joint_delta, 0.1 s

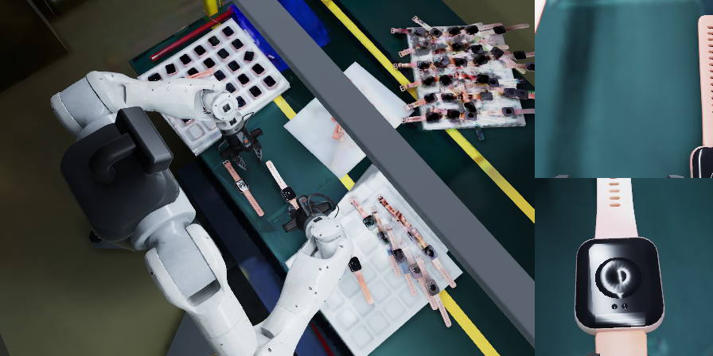R joints -94 -36 76 -110 4 19 66, 311 -161 121, 7 63 -77, 99 -11 0, 17. L joints 84 -50 -55 -113 14 35 -63, 283 41 81, 2 -56 -83, -100 -3 0, 39. Camera 90 -350 1278, 16 26 -95, 83 -56 -1

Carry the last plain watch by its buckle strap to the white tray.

R481526524487517499507483 L500500500500500500500501
